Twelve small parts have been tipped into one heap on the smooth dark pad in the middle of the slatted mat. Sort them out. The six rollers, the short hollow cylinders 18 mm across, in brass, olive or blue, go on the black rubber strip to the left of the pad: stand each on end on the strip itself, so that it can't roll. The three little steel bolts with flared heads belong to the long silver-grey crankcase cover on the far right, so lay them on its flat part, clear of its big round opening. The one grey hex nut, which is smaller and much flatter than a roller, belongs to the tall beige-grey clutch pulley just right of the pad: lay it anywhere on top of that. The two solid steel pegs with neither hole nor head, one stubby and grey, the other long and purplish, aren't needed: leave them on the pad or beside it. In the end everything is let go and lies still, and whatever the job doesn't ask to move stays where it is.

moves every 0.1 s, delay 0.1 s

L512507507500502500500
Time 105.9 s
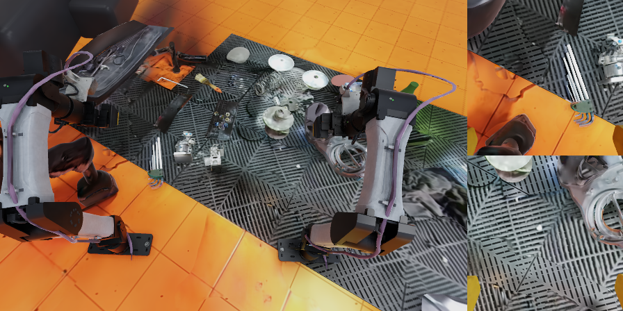C558 R574643358496590544600503502094 L400640365506587549600496496094

L523514513501505500500
L528516517501505500500
L529515522504504500500
L529513526505503500500
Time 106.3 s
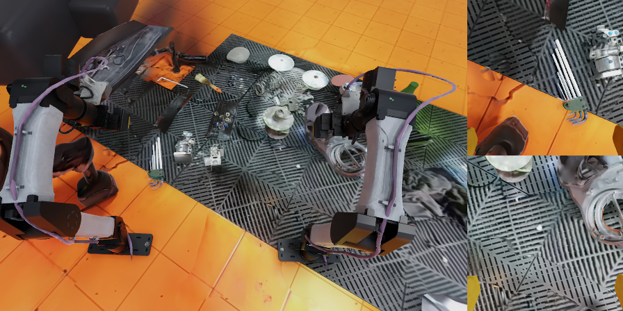C558 R574643358496590544600503502094 L407645366509588546599495489094

L531516529505504499500
L521510524505502499500
L521511525505501499500
L525512526506502499500
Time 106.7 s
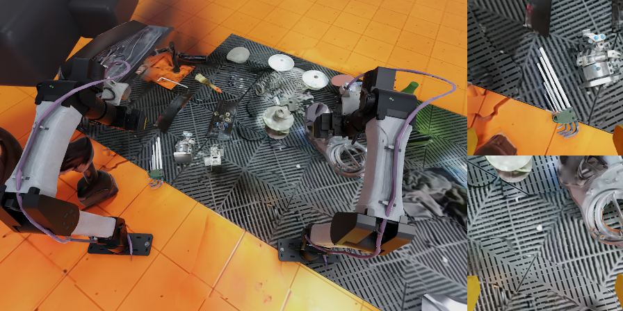C558 R574643358496590544600503502094 L416651372512588546598495483094

L533516528505504499500
L524512523504503499500
L523511524505502499460
L526512525505503499460
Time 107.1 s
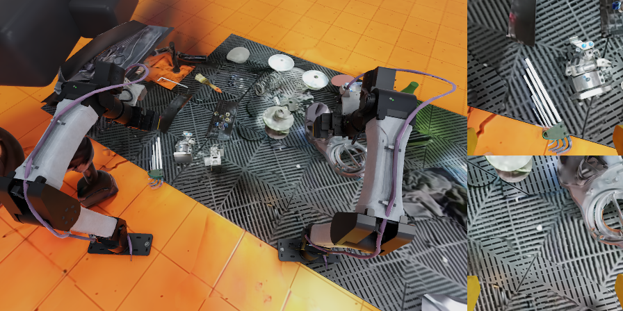C558 R574643358496590544600503502094 L424657378515588546597495477085

L534517527505505499460
L526514523504503499479
L525513523504502499488
L527512524505503499500
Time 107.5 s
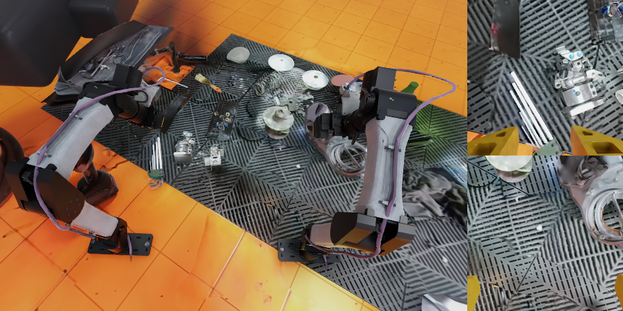C558 R574643358496590544600503502094 L432662383518587546596495472035

L534516527505505499500
L526512522504503499500
L526512523505503499500
L528512524505503499500
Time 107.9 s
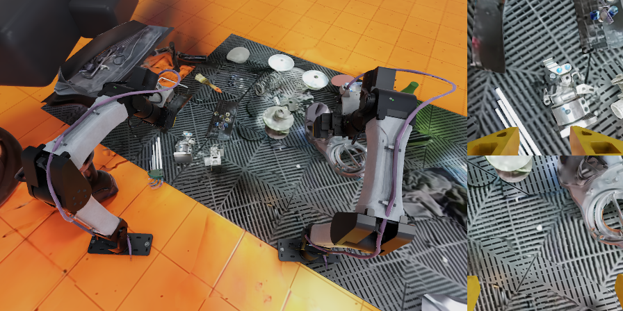C558 R574643358496590544600503502094 L441668389520587545594496466035

L535516527505505498500
L528512522504504498500
L528508524506504498500
L531504527507504497500
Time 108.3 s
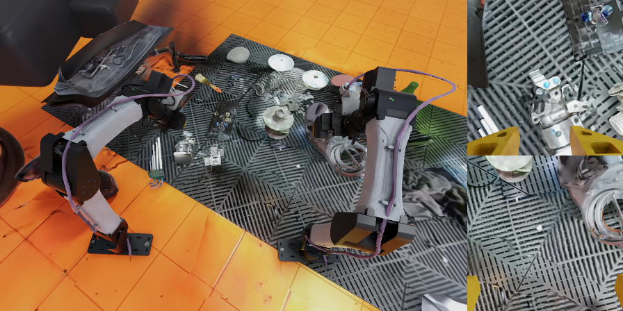C558 R574643358496590544600503502094 L448676393522588543592496462035

L538508530507506497500
L531505525506505497500
L530506524506505497500
L532505525506506497500
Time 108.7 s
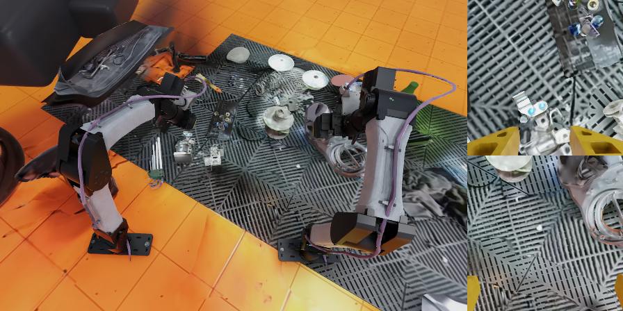C558 R574643358496590544600503502094 L456682399524587543590496457035

L540508530507507497500
L532507524506506498500
L532509522505506498500
L531508522505506497500
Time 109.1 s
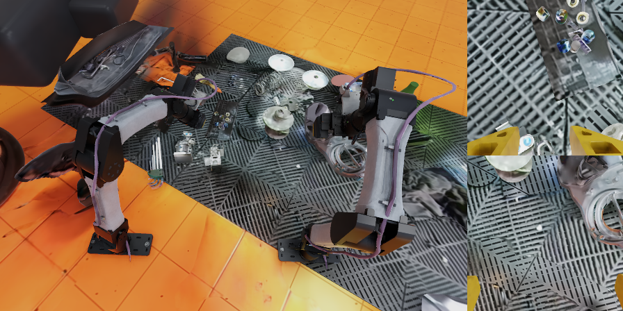C558 R574643358496590544600503502094 L464687405526586543588497453035

L535508525506507497500
L532509522505507497500
L528508518504507497500
L524505516504506497500
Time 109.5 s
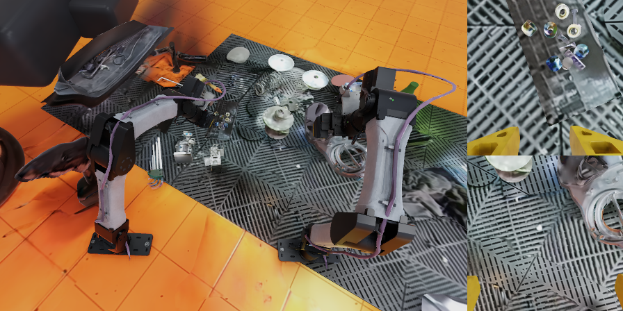C558 R574643358496590544600503502094 L471692410528586543586498448035

L521502514505505497500
L520501512504505497500
L519501511504504497500
L518500511504504497500
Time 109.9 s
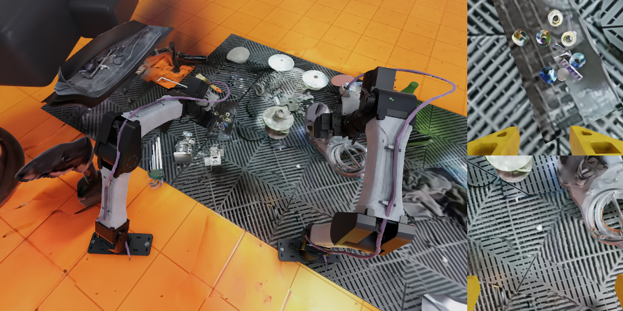C558 R574643358496590544600503502094 L474695413530585543584498446035

L517501510503504497500
L517501510503504497500
L517501510503504497500
L515499508503503497500
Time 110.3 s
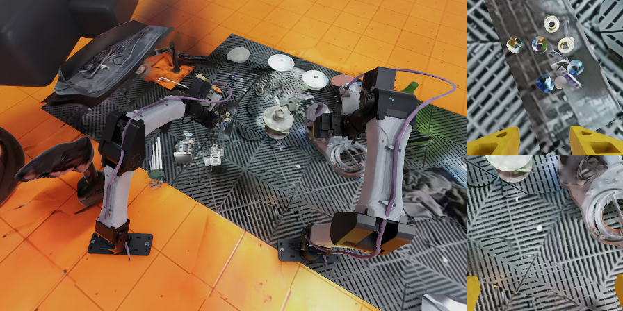C558 R574643358496590544600503502094 L476697415530585543583498444035

L513498506503503497500
L512496506503502497500
L511496506503502497500
L511496505503502497500
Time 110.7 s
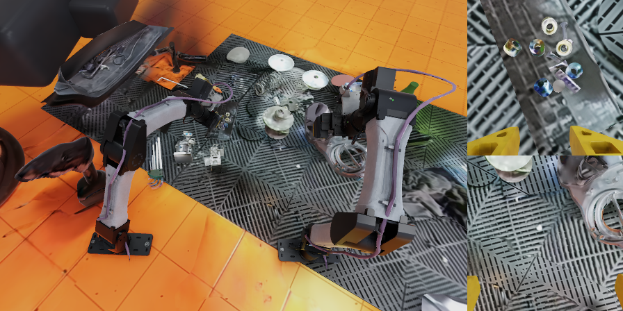C558 R574643358496590544600503502094 L477697415531585543583498444035

L511496505503502497500
L509497505502502498500
L506498504
L503499502
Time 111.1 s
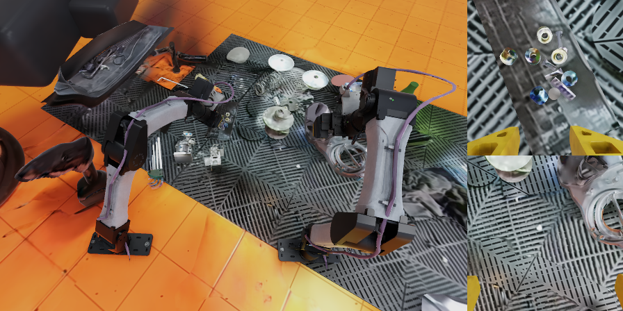C558 R574643358496590544600503502094 L479697416533583544582498443035

hold
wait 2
L510504508500503500492
L519508515499506500492
L517509513499506501500
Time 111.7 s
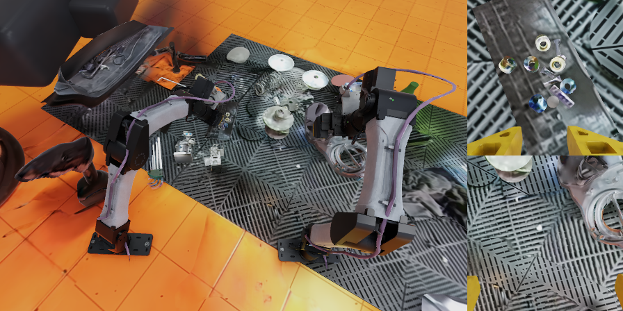C558 R574643358496590544600503502094 L482696419535582545581498441029

L515514507497507502500
L511515502495507503500
L513513505496507503500
L508511501496505503500
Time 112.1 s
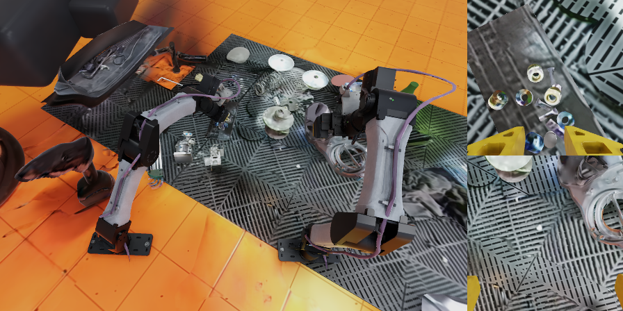C558 R574643358496590544600503502094 L488699425538581544577498436027

L504513497496504503500
L502513496496504503500
L503512498496504502500
L503512498496503502500
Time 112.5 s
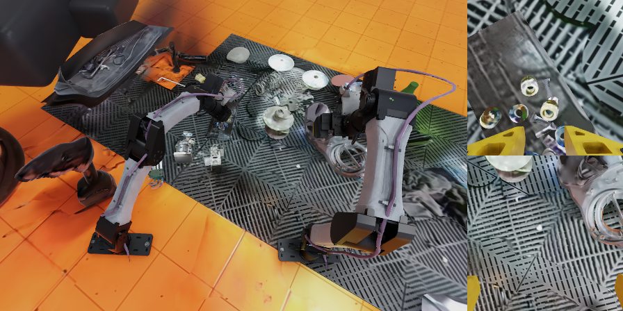C558 R574643358496590544600503502094 L491701427539582542574499433027

L502513498496503502500
L502512497496503502500
L502512498497503502500
L500510496497502502500
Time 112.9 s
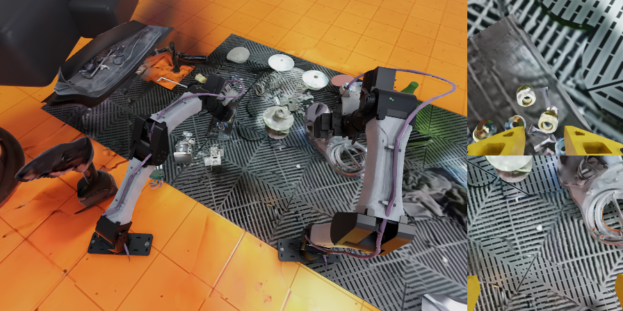C558 R574643358496590544600503502094 L493703429541582540572498431027

L499508495497501502500
L498506495497501502500
L498505495497501502500
L498505495497501502500
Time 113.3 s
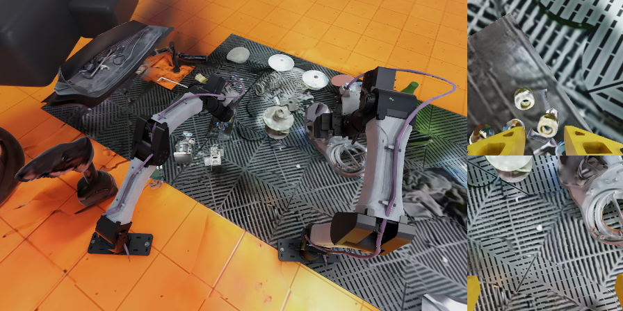C558 R574643358496590544600503502094 L493704429541582540571499430027

L498506494496500502500
L498506495497500502500
L498504496
L499502498
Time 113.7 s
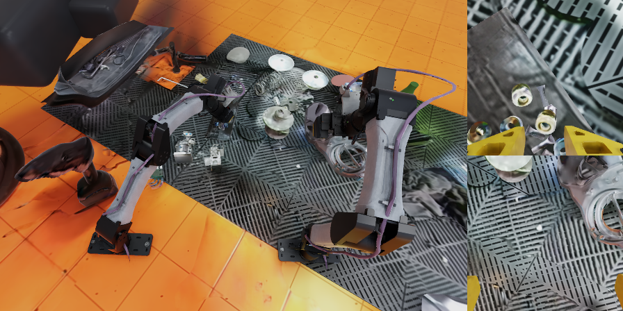C558 R574643358496590544600503502094 L493705428540584538571498430027

hold
hold
hold
hold
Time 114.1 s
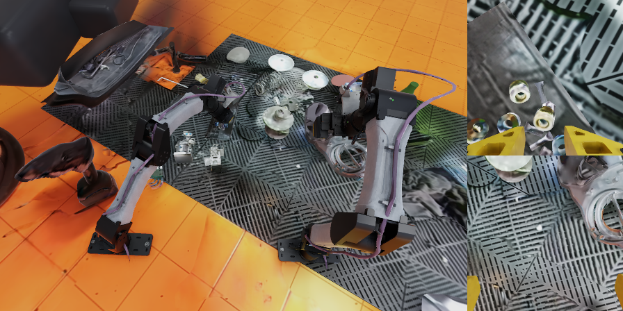C558 R574643358496590544600503502094 L492705428539584537571498429027

L501506501
L502511502
L502513502
L502516502
L502515502
L502515502
L502512503
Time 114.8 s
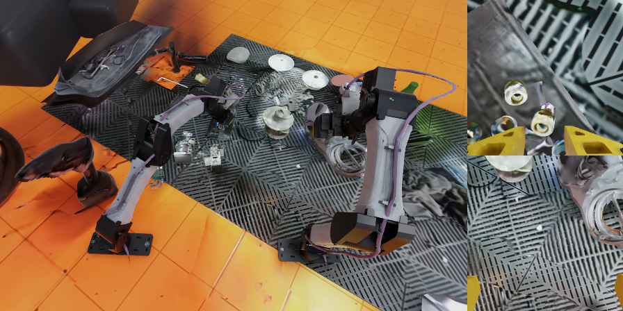C558 R574643358496590544600503502094 L493708428539584537571498429027

L502512502
L502512502
L502510502
L501509502
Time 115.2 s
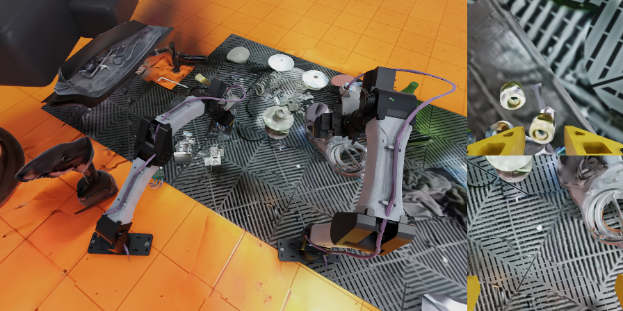C558 R574643358496590544600503502094 L493710428539584537571498429027

L501508502
L500506502
L500505502
L500504501
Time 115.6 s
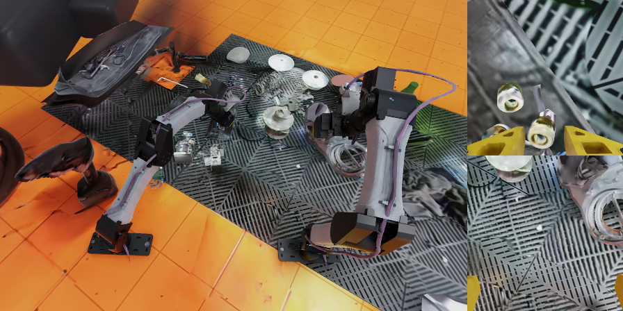C558 R574643358496590544600503502094 L494712429539584537571498429027

L500503501
L499503500
L499502499
L499502499
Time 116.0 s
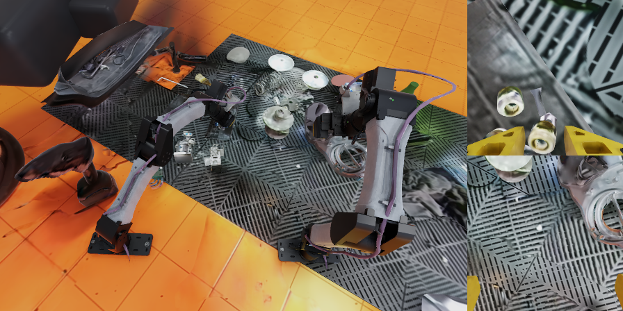C558 R574643358496590544600503502094 L494712429540584538571498429027

L498502499
L498502499
L498502499
L499501499
L499501499
L498502499
L499501499
L499501499
L499501499
L499501499
L499501499
L499501499
L499501499
L499501499
L499501499
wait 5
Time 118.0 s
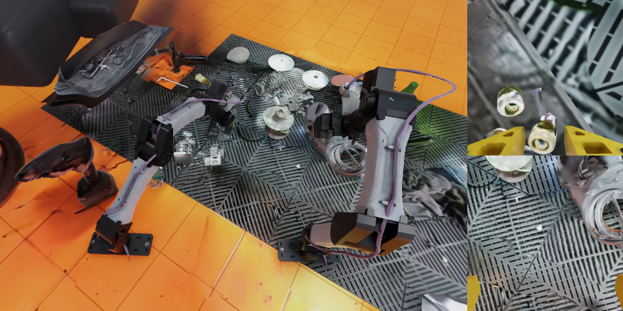C558 R574643358496590544600503502094 L494712429540584538571498429027

hold
hold
hold
R490507509500499500500 L500501500500500500484
R480514518500498501500 L500501499500500500484
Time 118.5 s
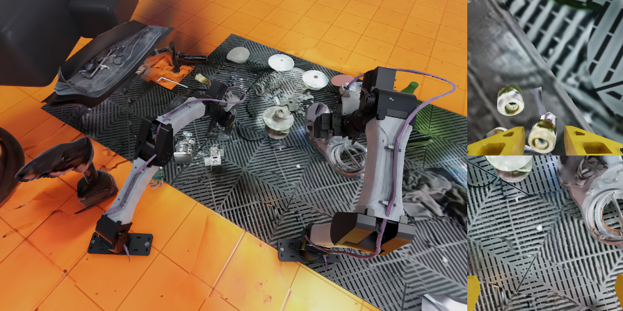C558 R574643358496590544600503502094 L494712429540584537571498429023

R480514519 L500501499500500499491
R479516523501499501500 L500500500500500499494
R479516527 L500501500500500499494
R474520530502500501500 L500501500500500499494
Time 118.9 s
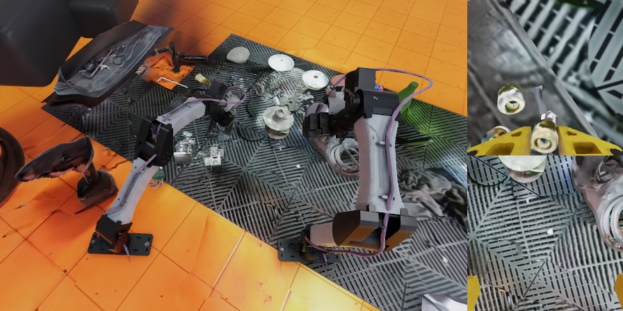C558 R566647363494590543600504506094 L494712429539584537571498430018

R473521533502500502500 L499487500500500499504
R475521533502501502500 L498473499
R475519534503501501500 L497460499
R473519533503500501460 L491450502501498500500
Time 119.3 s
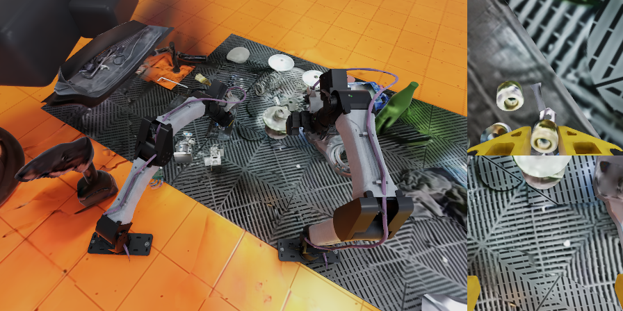C558 R557655371490590542599506510094 L493712428538585535571497430018

R472520533503500501460 L487443507503497499500
R473520533503500501460 L483446507504495499500
R473521533502500501460 L470457513503493500500
R472521533502500502470 L460463519504490501500
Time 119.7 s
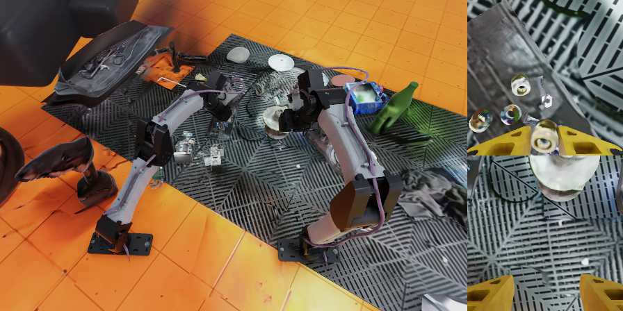C558 R547662379488590542599507513036 L491703426536587533572496431018

R472520532502500502489 L456458525506489501500
R471519533503500502500 L456456529509488500500
R471517534504499502500 L458454529510489500500
R470515535505499502500 L460457526510490500500
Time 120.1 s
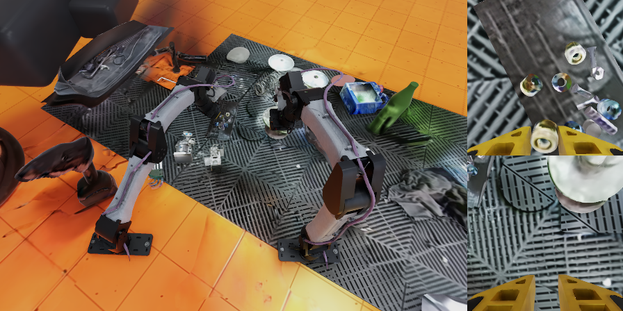C558 R538671387486591540599508515016 L477703430528590533579498439018

R470512537505499502500 L459457525510490500500
R469511537505499502500 L458456526510489500500
R469512536505499502500 L457456525511489500500
R469514535505499502500 L456456525511489501500
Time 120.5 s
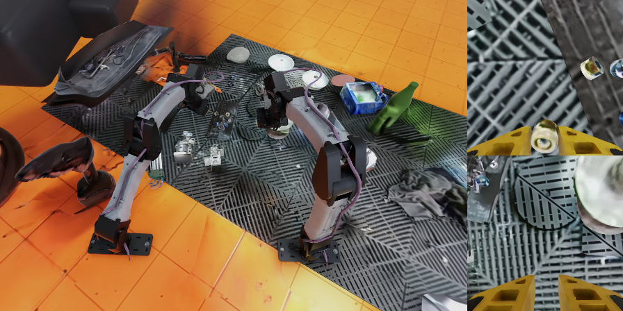C558 R528678395484590540598510518016 L464704434521591535585501447018

R469516534504499502500 L456457525511489501500
R469515534504499502500 L457457525511490501500
R469516534504499502500 L457459524511490501500
R468516534504498502500 L457462525512490501500
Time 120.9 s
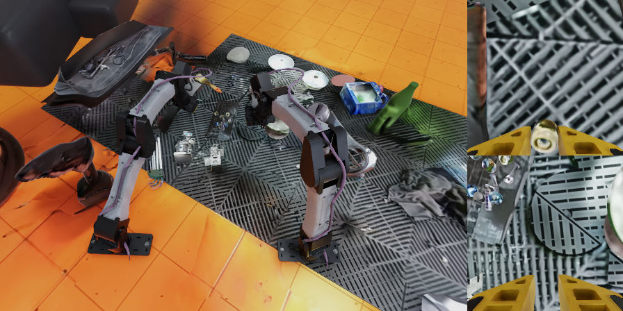C558 R518685404481590540597511520016 L450703438513592536590504456018

R469517533503498502500 L457467524511490502500
R468518533503498502500 L465471522511491502500
R468519531502498502500 L471473522511492501500
R468520530502498502500 L477476521511493501500
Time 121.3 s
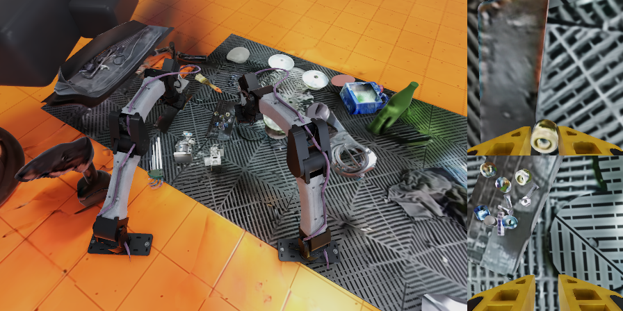C558 R509692413479589541597512523016 L437703440507592538593508465018

R468521528502498502500 L486476519510495500500
R471520525 L491476517510497500500
R475518521501498502500 L495476515510498499500
R480514516 L496477515509498499500
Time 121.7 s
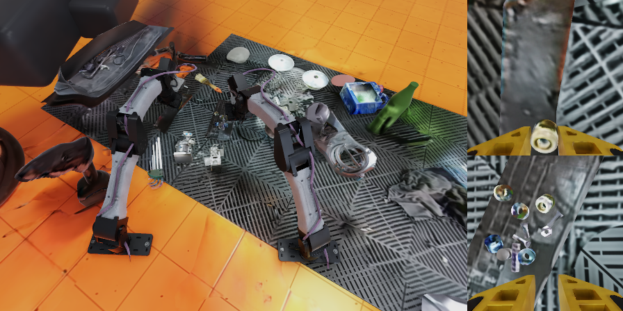C558 R500698421477588542596513526016 L434703442504592539594509469018

R485513510 L496477514509498499500
R487513507 L496475515509498499500
R488513505498499500500 L497478513508499499500
R489514503 L497480511507499499500
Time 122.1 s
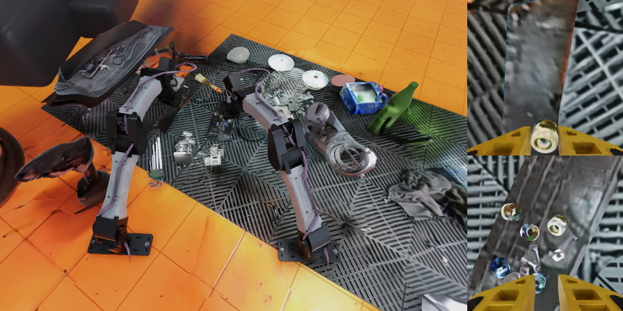C558 R496701426476587543595514527016 L433701443504591541595510470018

R490513502498498500500 L498488506505500500500
R491513501 L500492502
R490512502 L501494500
R490512503 L501492499
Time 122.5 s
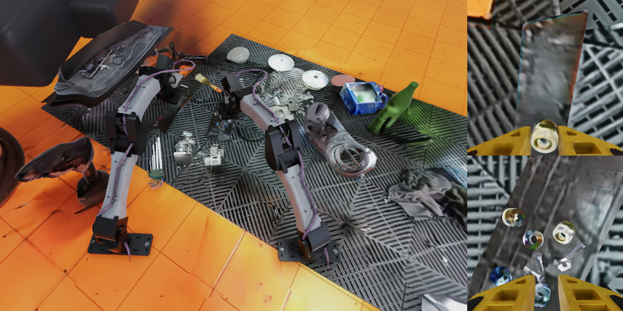C558 R494703427475587543595514527016 L432700445503589545595511471018

R491510501 L502491499
R493509498 L501492499
R495507497 L501496499
R496506497 L501501499
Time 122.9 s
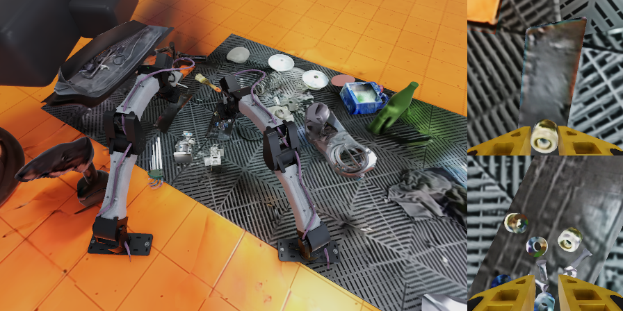C558 R493705428475587543595514528016 L432697446504588547595511471018

R496506498 L501505499
R496506498 L501505499
R496506498 L501505499
R497505498 L501505499
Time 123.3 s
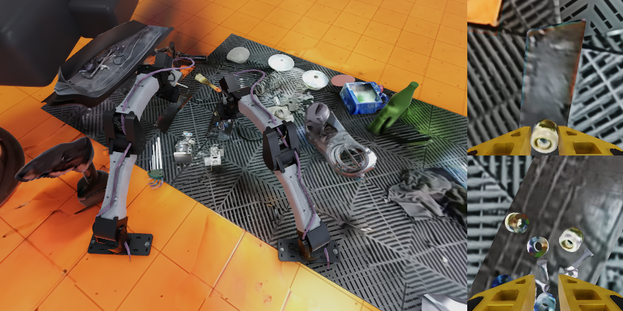C558 R492705428475587542595514528016 L432696446504588547595512471018

R498503498 L500505499
L500504499
L500504499
L500504499
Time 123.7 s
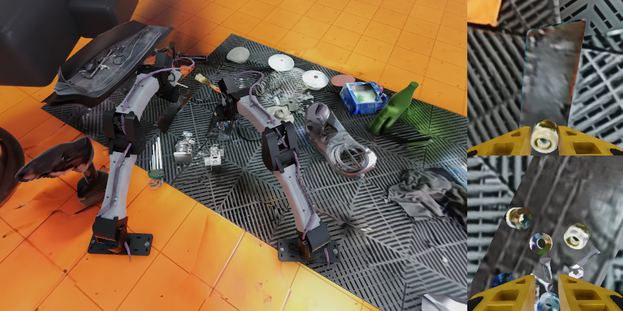C558 R492706427475588541595513528016 L432697446504588547595512471018

L500504499
L500504499
L500504499
L500504499
L500504499
L500504499
L500504499
L500504499
L500504499
L500503499
L500503499
L499503500
L499503500
R499505502500498501500 L499512503
R497510502 L499521506
R498511503 L499520506
R498515503500497500500 L500521507
R500518503499496499500 L500517508
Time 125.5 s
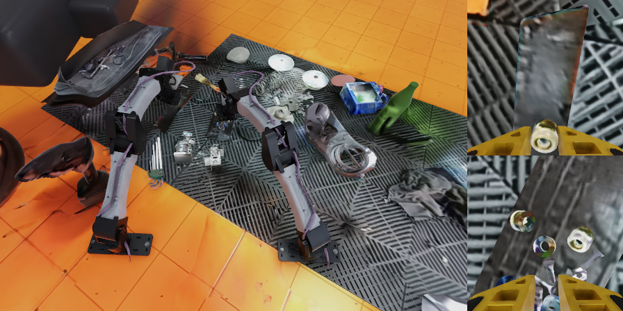C558 R491706428474587542595515529016 L432702445503590544595511471018

R501518502499496499500 L500510510503500499500
R499515501499496499500 L500509510503500499500
R498510502500497500500 L500507510504500499500
R497508502 L500505509504500499500
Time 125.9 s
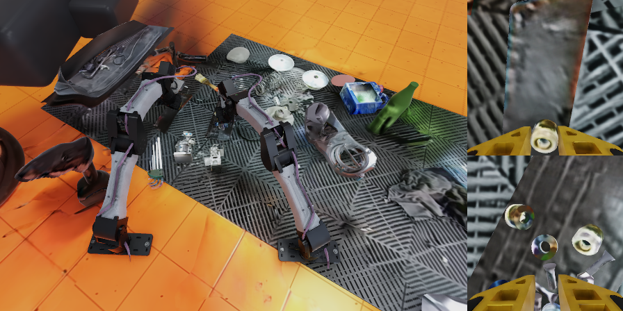C558 R490710427473588540594515531016 L432708445503590543595511470018

R498507502 L499504508504500499500
R499507502 L499502508504500499500
R500510502 L499499508504500499500
R500513501 L499498508504500499500
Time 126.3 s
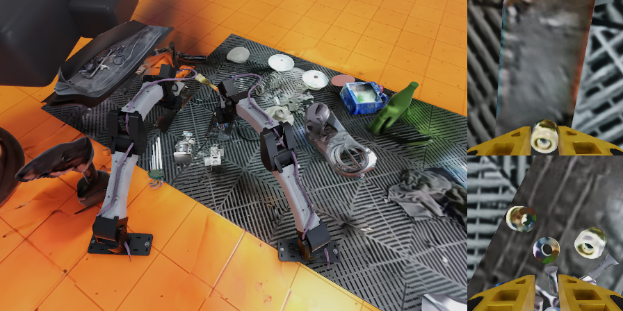C558 R490711428473587540594515531016 L432711445503590543595511470018

R500513500 L499498508504500499500
R501514499 L499498508504500499500
R502513499 L499498508504500499500
R502512499 L499498508504500499500
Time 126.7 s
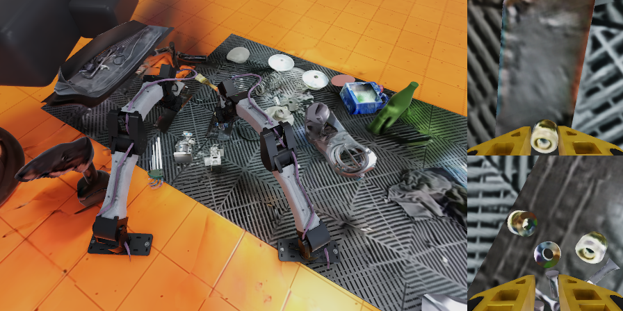C558 R489711428472587541594515531016 L432711445503590543595511470018

R501511498 L499497508504500499500
R501508498 L499498508504500499500
R501506498 L499497508504500499500
R501503498 L499498508504500499500
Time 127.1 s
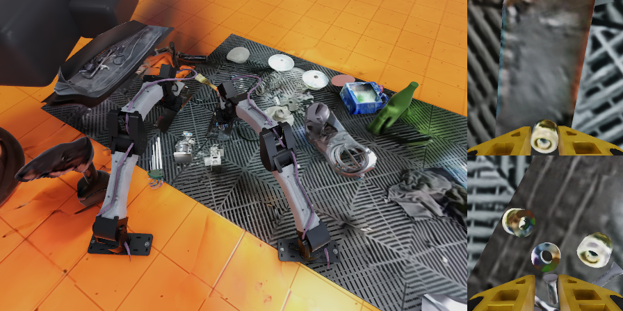C558 R489713429472587541593515532016 L432711445503590543595511470018

R501503497 L499498508504500499500
R501503498 L499498508504500499500
R501503498 L499497508504500499500
R505503499499500499484 L499498508504500499514
R508503500499500499484 L499498508504500499509
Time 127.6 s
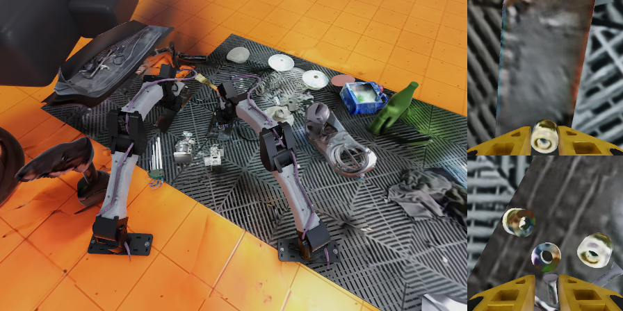C558 R489713429472587541593515533012 L432711445503590543595511470020

R508503500499500499492 L499497507504500499500
R507503500499501499492 L499494506503500499500
R508488499499501499492 L499493504
R509473499 L500493503
